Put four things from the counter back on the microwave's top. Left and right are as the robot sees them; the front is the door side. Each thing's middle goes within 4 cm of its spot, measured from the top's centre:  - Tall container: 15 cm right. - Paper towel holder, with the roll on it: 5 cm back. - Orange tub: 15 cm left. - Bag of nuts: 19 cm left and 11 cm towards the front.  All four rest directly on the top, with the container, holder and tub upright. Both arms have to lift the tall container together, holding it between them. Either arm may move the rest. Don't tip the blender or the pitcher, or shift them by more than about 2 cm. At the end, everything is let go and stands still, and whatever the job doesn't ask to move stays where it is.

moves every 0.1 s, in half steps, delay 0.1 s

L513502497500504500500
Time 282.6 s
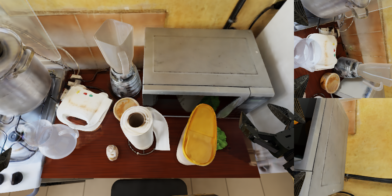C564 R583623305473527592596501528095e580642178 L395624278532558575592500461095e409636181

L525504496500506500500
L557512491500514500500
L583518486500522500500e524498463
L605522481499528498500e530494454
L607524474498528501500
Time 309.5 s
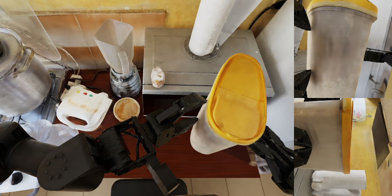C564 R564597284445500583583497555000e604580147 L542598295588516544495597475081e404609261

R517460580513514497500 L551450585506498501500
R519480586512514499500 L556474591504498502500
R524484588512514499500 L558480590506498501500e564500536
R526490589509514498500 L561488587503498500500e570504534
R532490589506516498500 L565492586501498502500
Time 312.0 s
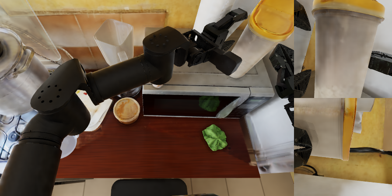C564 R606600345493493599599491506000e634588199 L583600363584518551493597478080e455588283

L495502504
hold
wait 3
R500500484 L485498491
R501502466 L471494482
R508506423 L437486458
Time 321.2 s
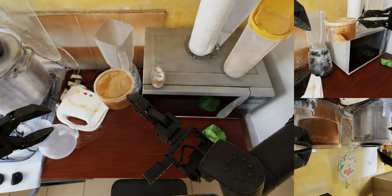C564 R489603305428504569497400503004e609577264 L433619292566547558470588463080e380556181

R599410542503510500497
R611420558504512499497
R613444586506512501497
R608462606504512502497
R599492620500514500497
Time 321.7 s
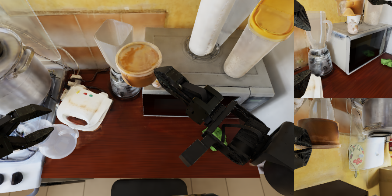C564 R511588319431504572497400503004e629569239 L433619292566547558470588463080e380556181

R582506621500510500497
R570526618500506500497
R566536616500506500497
R546572581496506498497
R527600550495504497497
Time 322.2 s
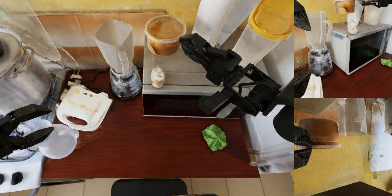C564 R529593347436502577498400500004e630570238 L433619292566547558470588463080e380556181

R505610516493500498497
R501600504
R497582500493500495497
R499570498489500493497
R500542500491500495497
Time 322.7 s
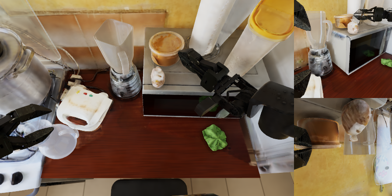C564 R529614349436507576495400505005e627573244 L433619292566547558470588463080e380556181

R500530500493500495496
R499524498495500497537
R500520497496500498537
R502514499496500498530
R502514499494500499513
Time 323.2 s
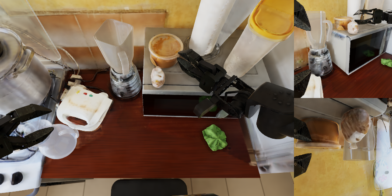C564 R529616350436509576493400506036e627573245 L433619292566547558470588463080e380556181

R502514499
R503512500
R502510499
R502508499
R500504500
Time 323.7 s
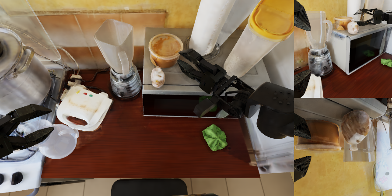C564 R529617349436510576493400507039e627573245 L433619292566547558470588463080e380556181

hold
hold
hold
R508502491
R514500482
R536496462
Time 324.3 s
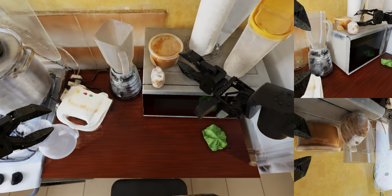C564 R530618348435511576493401508039e628574240 L433619292566547558470588463080e380556181

R549492446
R561482442
R561468442
R556460451
R549460459
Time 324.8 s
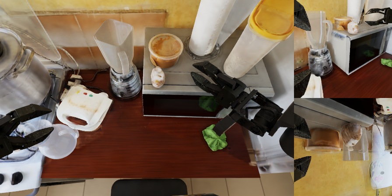C564 R542614333435512575492401509039e635578221 L433619292566547558470588463080e380556181

R535468473
R524476486
R512488493
R506492498
R503496500
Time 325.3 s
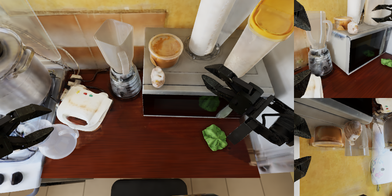C564 R547610328436511576493401508039e636581210 L433619292566547558470588463080e380556181

R501496502
R501496502
R501496502
hold
hold
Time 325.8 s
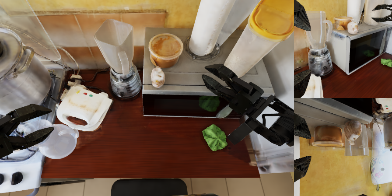C564 R547610328435511576493401508039e636581210 L433619292566547558470588463080e380556181

hold
hold
hold
hold
hold
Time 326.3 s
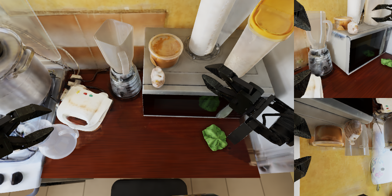C564 R547610328436511576493401508039e636581210 L433619292566547558470588463080e380556181

hold
hold
hold
hold
hold
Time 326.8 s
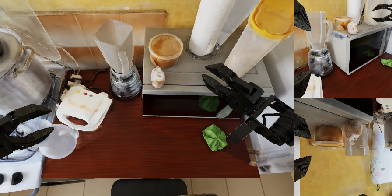C564 R547610328436511576493401508039e636581210 L433619292566547558470588463080e380556181

done
